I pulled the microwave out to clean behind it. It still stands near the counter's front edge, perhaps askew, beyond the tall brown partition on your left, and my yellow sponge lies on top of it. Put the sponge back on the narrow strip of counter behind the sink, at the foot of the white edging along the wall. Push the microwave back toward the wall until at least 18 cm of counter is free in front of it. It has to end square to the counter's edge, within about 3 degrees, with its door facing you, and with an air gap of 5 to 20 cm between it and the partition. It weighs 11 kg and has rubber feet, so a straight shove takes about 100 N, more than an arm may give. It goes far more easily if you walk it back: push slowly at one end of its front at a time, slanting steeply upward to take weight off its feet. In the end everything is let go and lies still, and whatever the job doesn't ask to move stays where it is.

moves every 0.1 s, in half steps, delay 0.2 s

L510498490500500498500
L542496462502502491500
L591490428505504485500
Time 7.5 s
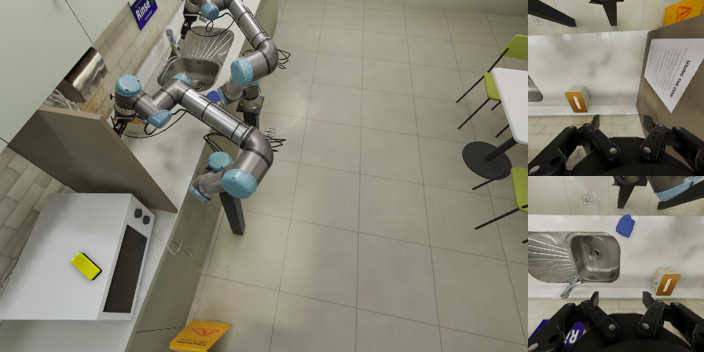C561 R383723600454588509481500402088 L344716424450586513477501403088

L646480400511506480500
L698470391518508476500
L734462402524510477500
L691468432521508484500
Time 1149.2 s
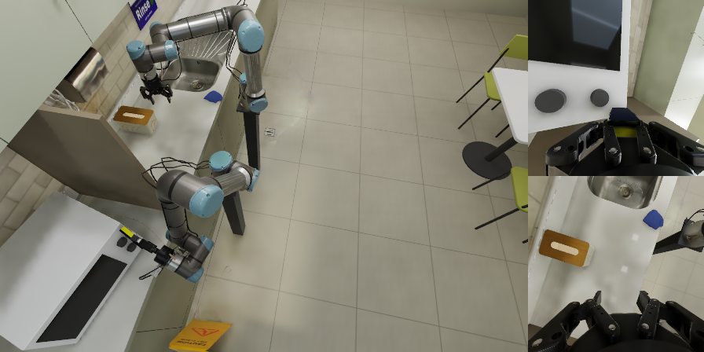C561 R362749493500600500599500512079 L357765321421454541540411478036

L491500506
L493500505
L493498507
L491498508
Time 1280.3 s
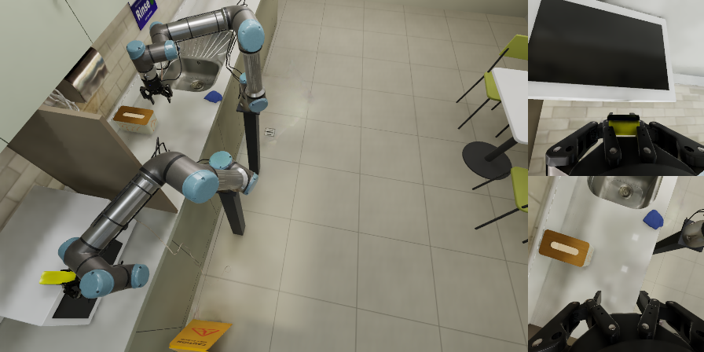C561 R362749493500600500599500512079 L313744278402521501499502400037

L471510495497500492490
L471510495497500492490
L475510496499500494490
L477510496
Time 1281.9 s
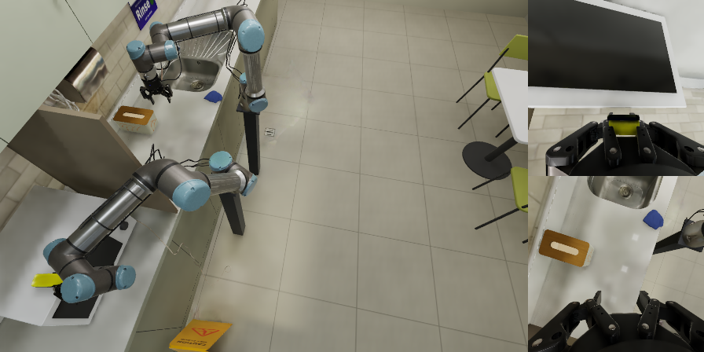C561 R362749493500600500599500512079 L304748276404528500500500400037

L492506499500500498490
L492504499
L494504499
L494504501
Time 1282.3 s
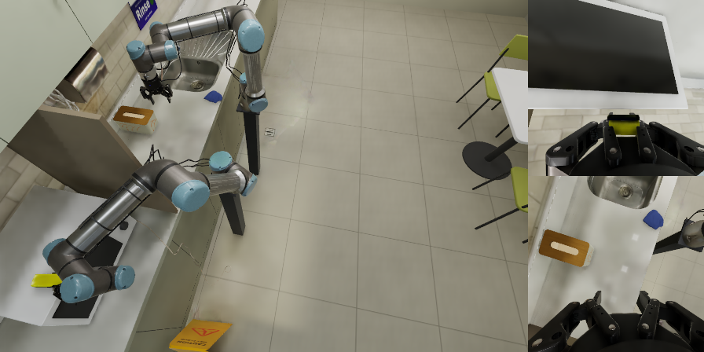C561 R362749493500600500599500512079 L303748276404528500500500400037

L492504501
L492504501
L492506499
L492506499
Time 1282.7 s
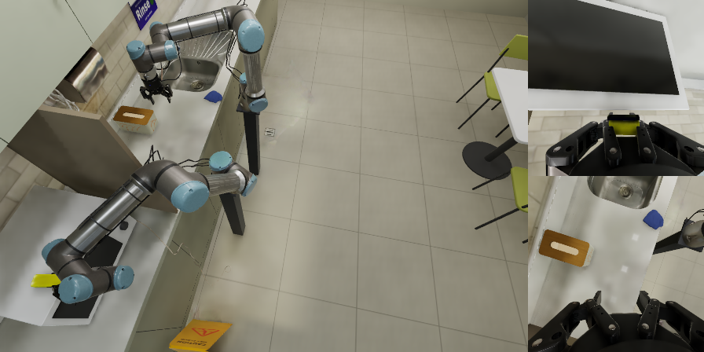C561 R362749493500600500599500512079 L303749276404529500500500400037

L494504499
L494502501
L496500501
hold
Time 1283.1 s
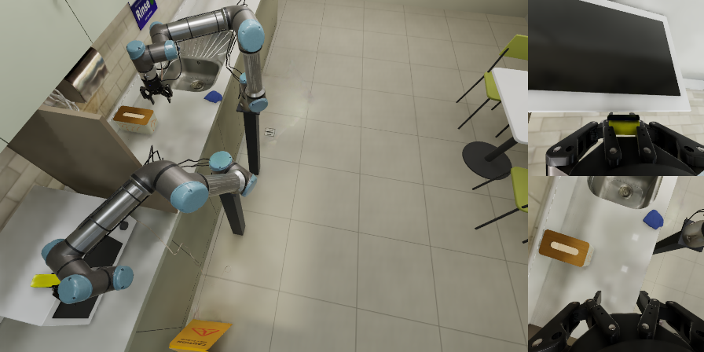C561 R362749493500600500599500512079 L302750276404529500500500400037

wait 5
L500502500
hold
L500504500
L500506500
L502506500502500500529
L502506500502500500529
L502504500502500500529
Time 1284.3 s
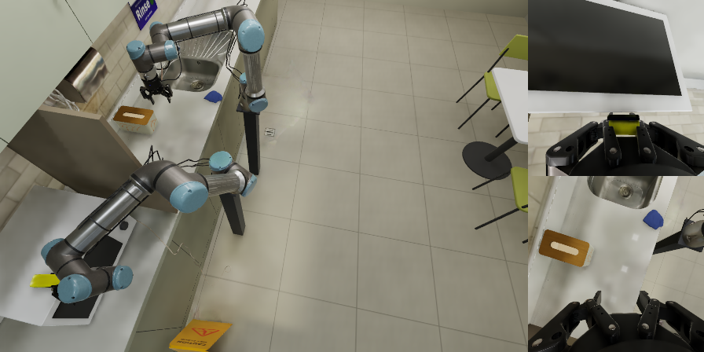C561 R362749493500600500599500512079 L302750276404529500500500400037

L500504500500500500529
L500504500500500498525
L502504500500500498509
hold
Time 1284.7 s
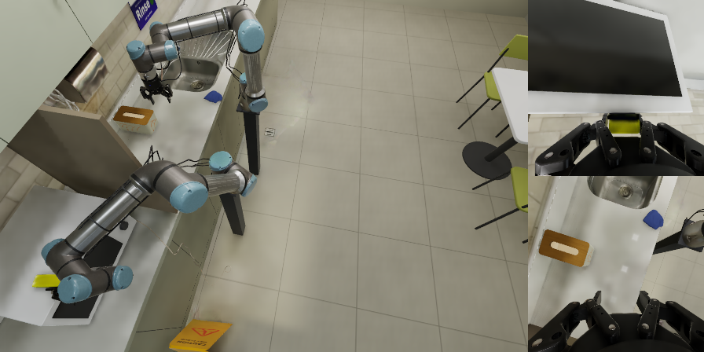C561 R362749493500600500599500512079 L302750276404529500500500400062

hold
hold
hold
hold
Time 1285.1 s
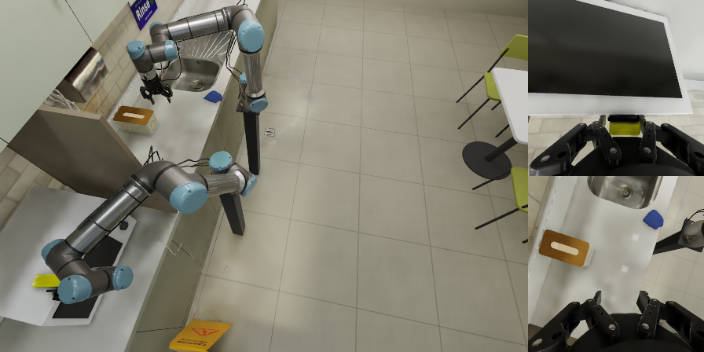C561 R362749493500600500599500512079 L302751276405530501499500400066

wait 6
L496498501501500506500
L496498501500500510500
L494496501501500516500
L494494503499500518500
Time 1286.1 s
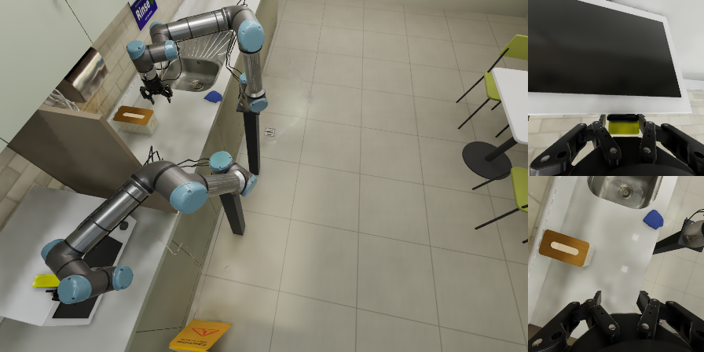C561 R362749493500600500599500512079 L302751276404529500500500400066

L496494503501502514460
L498494502500502510460
L498496502501502506460
L500496502
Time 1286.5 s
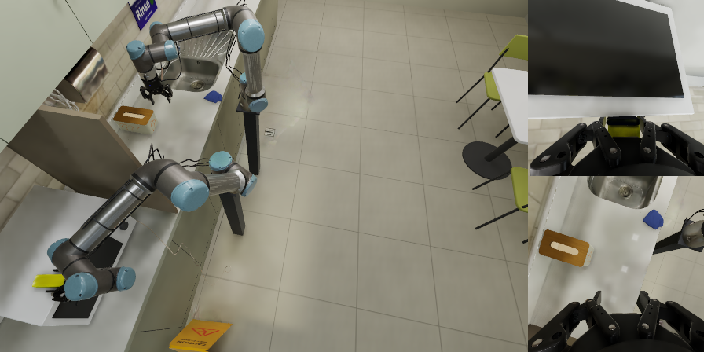C561 R362749493500600500599500512079 L301750276403523500500500400066

L500496502500500502460
L500498502500500500463
L500498502500500500463
L500500502500500500463
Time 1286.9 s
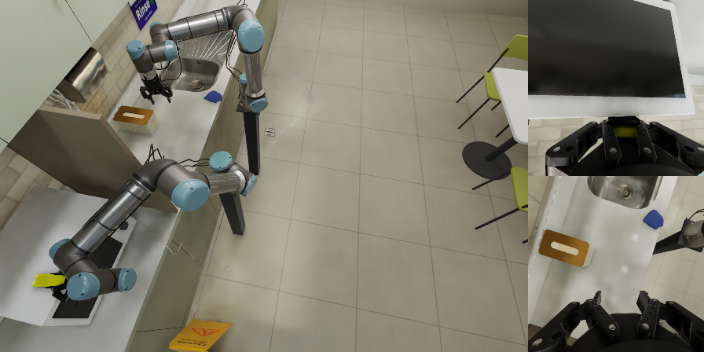C561 R362749493500600500599500512079 L301750276402521501499500400038

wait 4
L500494500
L500486500
L500480500
L500474498
L500478498
L500484498
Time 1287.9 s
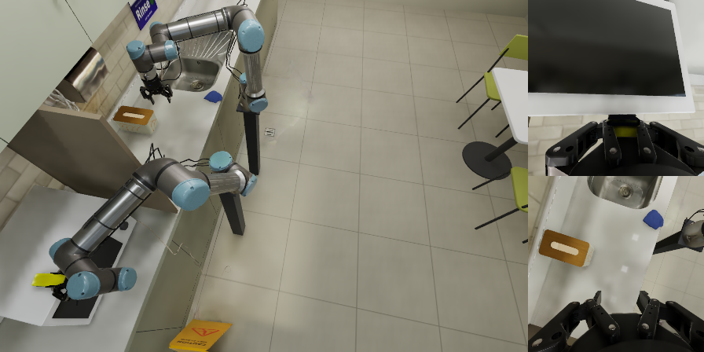C561 R362749493500600500599500512079 L301749276402521501499501400038

L500490498
L500494500
hold
hold
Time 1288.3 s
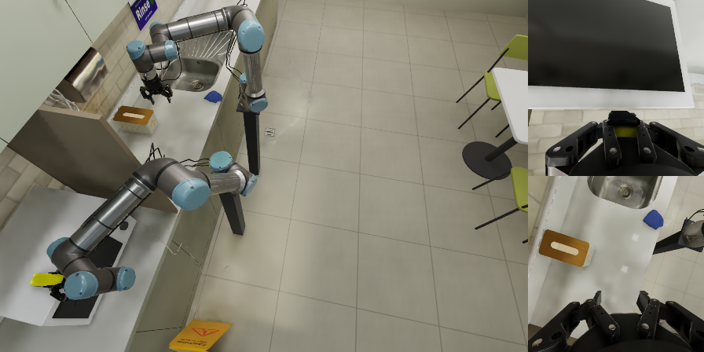C561 R362749493500600500599500512079 L301747276402521501499501400038

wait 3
L510500500500500502490
L523496502503498504490
L523498502
L531496502505498505490
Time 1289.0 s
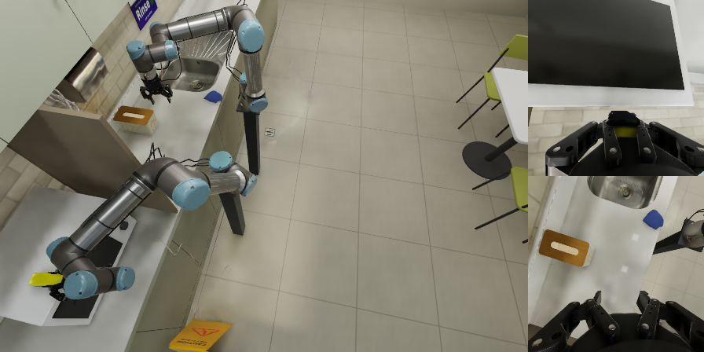C561 R362749493500600500599500512079 L301746276402521501499500400038

L535494504505500507490
L529496503505500505490
L533496504503500508490
L538496505503500508490
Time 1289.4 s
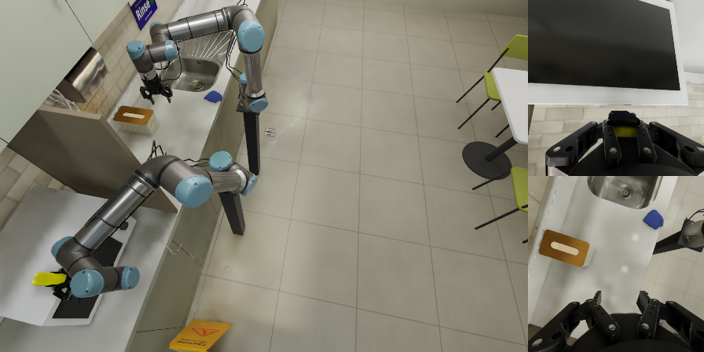C561 R362749493500600500599500512079 L304746277402518501500502400038

L531496504503500506490
L534496506503500506490
L538496507503500506490
L530498507
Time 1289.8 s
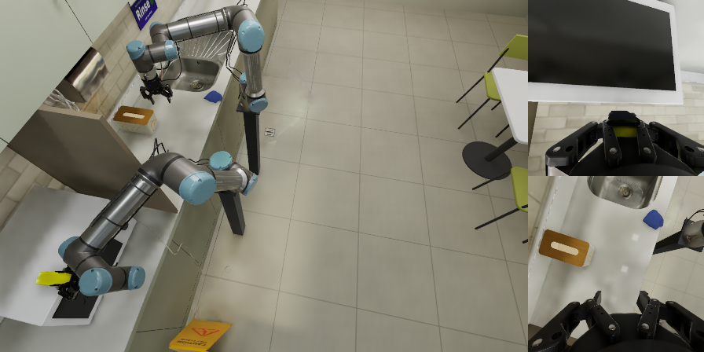C561 R362749493500600500599500512079 L308745277401516501500503400038

L534498508501500506490
L536498510499500508490
L530500509499500506490
L534502510497500507490
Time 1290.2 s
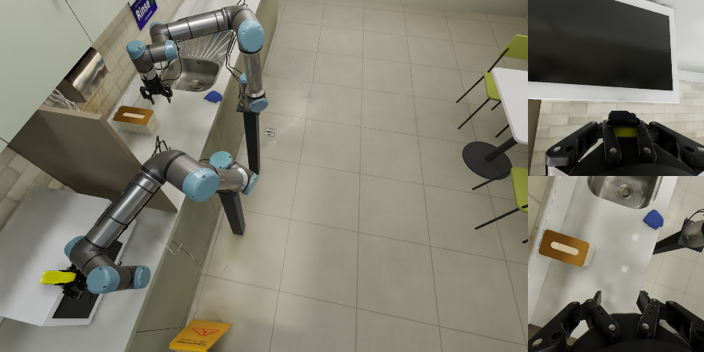C561 R362749493500600500599500512079 L312744278401514501500504400038

L537502512498500509490
L530502509497500507490
L532506510493500507490
L535508512490500510490
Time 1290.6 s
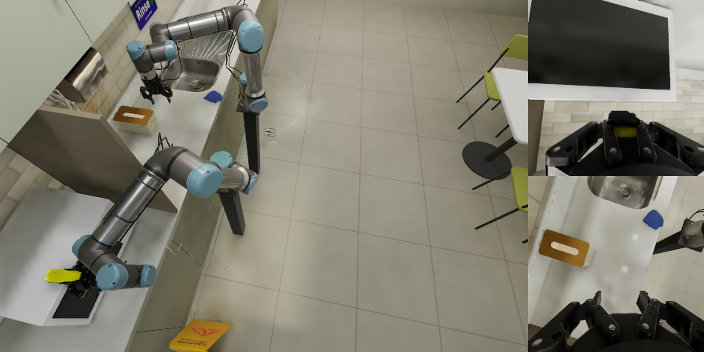C561 R362749493500600500599500512079 L316744279401511501500503400038

L528508511489500508490
L533508514484500511490
L535508516480498512490
L529506513481498510490
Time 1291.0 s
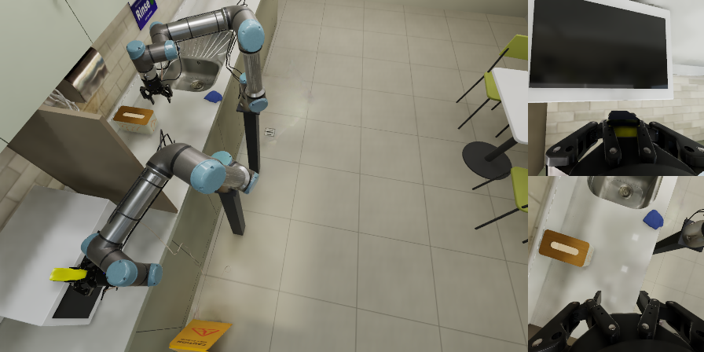C561 R362749493500600500599500512079 L320745280400507500499499400038

L532504517476498511490
L532502519470498514490
L527502515476498511490
L530500519470498512490
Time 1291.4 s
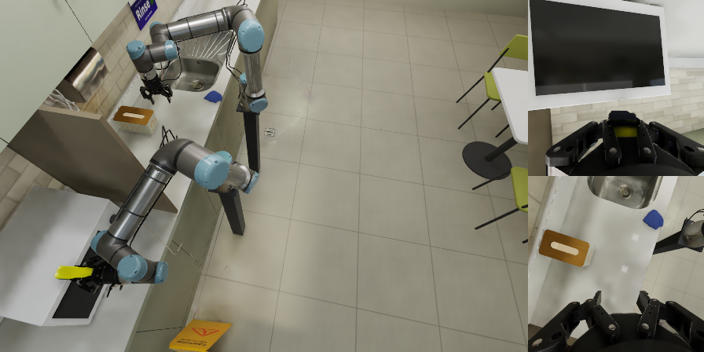C561 R362749493500600500599500512079 L324745282400502499500491400038

L532500521466498512490
L526500518472498511490
L528500521466498512490
L529498525464498513490
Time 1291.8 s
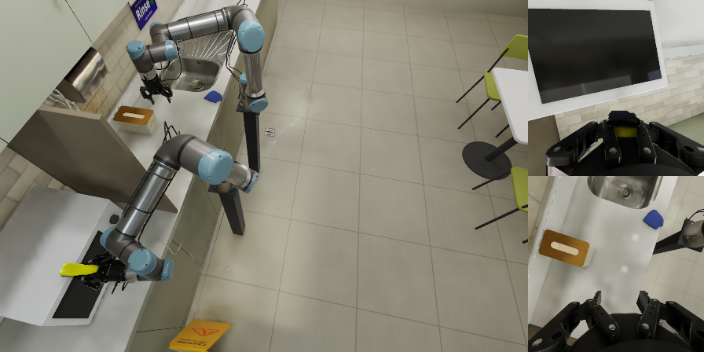C561 R362749493500600500599500512079 L327745284400497499502478402038

L524500520470498512490
L527500524466498512490
L529500525462498513490
L524500522469498510490
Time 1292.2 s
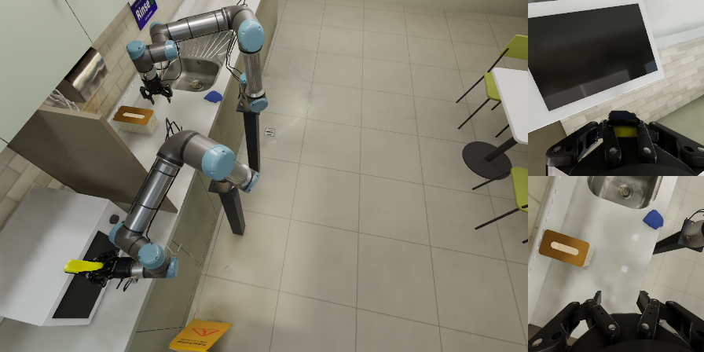C561 R362749493500600500599500512079 L330744287400491499504465407038

L525502526465498510490
L525504528463496511490
L520504523471498509490
L523506526469496510490
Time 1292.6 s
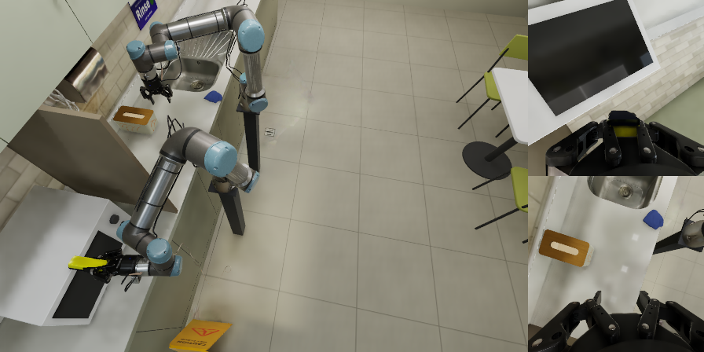C561 R362749493500600500599500512079 L333744289401486499507452413038

L525508528467496510490
L520508523473498509490
L521512527471496509490
L522514529471496509490
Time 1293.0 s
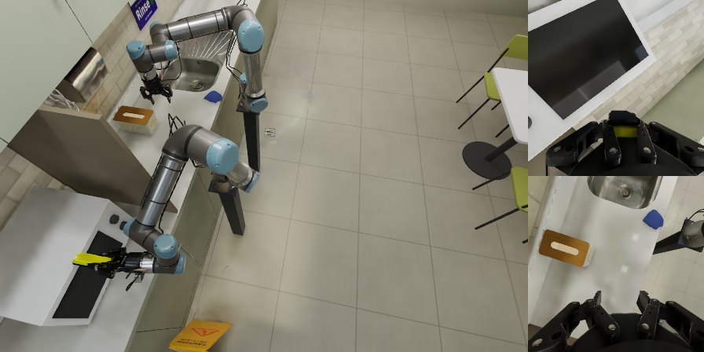C561 R362749493500600500599500512079 L336745293402482500511441420038

L518512523477498506490
L519516525477496506490
L519518527477496506490
L516516523481498506490
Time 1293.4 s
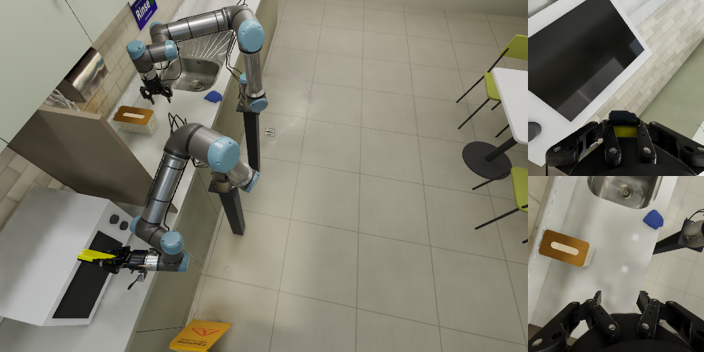C561 R362749493500600500599500512079 L338746296402479501514433427038

L515518524481498506490
L514518522483498505490
L514520522483498505490
L514520522483498505490
